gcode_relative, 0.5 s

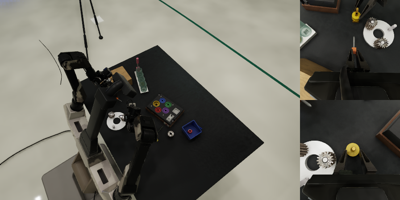R 251 40 26, 37 59 -72, 84 -54 0, 37. L 211 207 71, 26 -72 -64, -94 -35 1, 11. Camera 47 -473 1038, 30 46 -84, 83 -56 -1

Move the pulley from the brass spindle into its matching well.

T1 G91 G1 X0.0 Y-0.3 Z31.8 A0.0 B0.0 C0.0 S26.3
T2 G91 G1 X2.4 Y-12.0 Z-4.4 A0.0 B0.1 C0.2 S0.0
